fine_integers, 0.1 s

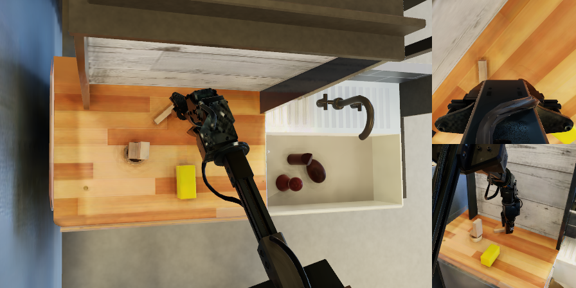R 420 104 132, 3 -2 -100, -72 -69 -1, 34. Camera 342 258 792, 5 -30 -95, 1 -95 30
41978,10388,13203,28868,-12299,503,3393

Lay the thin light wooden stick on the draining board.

42579,14045,12882,28777,-12598,398,3298
